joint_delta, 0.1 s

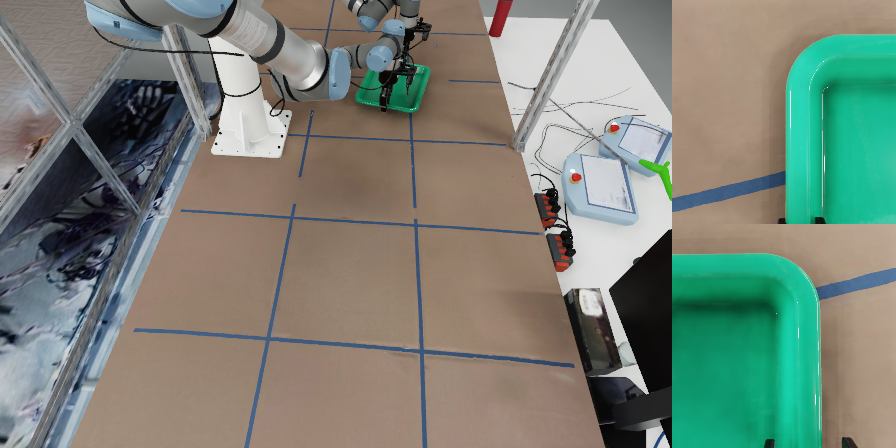R joints 28 -8 29 -70 109 84, 498 168 29, 0 -1 -100, -23 -97 1, 47. L joints -53 -110 -78 -114 -125 -35, 569 472 32, 0 0 -100, -23 -97 0, 22. Camera 435 -1116 982, -7 58 -81, 100 9 -2

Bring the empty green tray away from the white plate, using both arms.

R498505488509499501499 L500500500500500500479
